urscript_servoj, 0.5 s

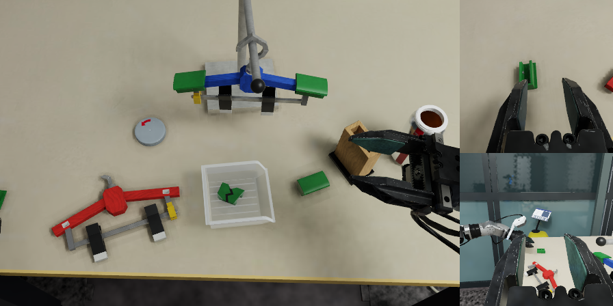R joints -30 -72 24 4 91 -4 74, 263 -124 283, 8 96 27, 100 -9 2, 37. L joints 17 47 27 -5 -32 25 -32, 278 337 63, 89 -10 -44, -15 -98 -10, 34. Camera 68 -2 670, 46 0 -89, 0 -100 0
servoj([-0.5227, -1.2644, 0.4166, 0.0748, 1.5932, -0.0620, 1.2958]) # right
rq_move(140) # right
servoj([0.2903, 0.8281, 0.4728, -0.0941, -0.5560, 0.4428, -0.5505]) # left
rq_move(149) # left

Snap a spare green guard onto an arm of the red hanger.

rq_move(137) # right
servoj([0.2239, 0.8673, 0.4659, 0.1129, -0.5698, 0.4419, -0.6501]) # left
rq_move(146) # left
